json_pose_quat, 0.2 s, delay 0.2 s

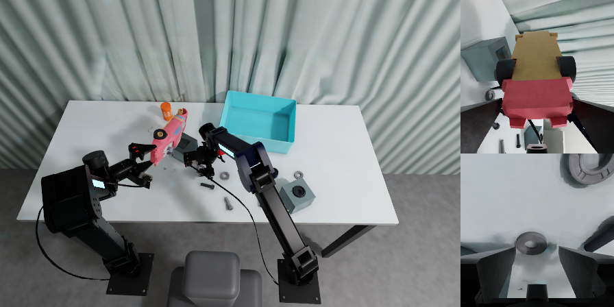R 410 91 16, -9 41 -91, -98 -20 0, 55. L 355 243 204, 70 -67 -24, 7 -27 96, 91. Camera -142 -32 1003, 54 0 -84, 4 -100 2
{"right": {"position": [0.410, 0.091, 0.016], "rotation": [0.133, -0.758, 0.616, 0.165], "gripper": 0.055}, "left": {"position": [0.355, 0.243, 0.204], "rotation": [0.548, 0.743, 0.257, 0.284], "gripper": 0.091}}

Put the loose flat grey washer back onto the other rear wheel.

{"right": {"position": [0.412, 0.090, 0.013], "rotation": [0.134, -0.758, 0.618, 0.159], "gripper": 0.054}, "left": {"rotation": [0.548, 0.743, 0.257, 0.285], "gripper": 0.053}}
